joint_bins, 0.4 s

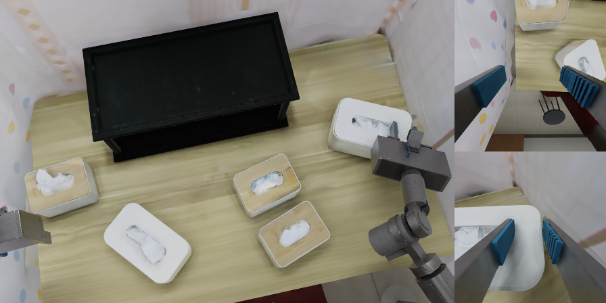R joints 96 -96 72 89 -48 -62 -122, 430 -438 112, 70 -41 -58, -50 -86 1, 36. L joints -122 -77 111 -115 -35 137 -39, 369 386 234, 0 -2 -100, 1 -100 2, 74. Camera 210 37 1063, 27 -7 -96, -25 -97 0

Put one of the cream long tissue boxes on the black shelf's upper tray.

130 127 126 139 132 118 118 0 128 128 128 128 128 128 128 255
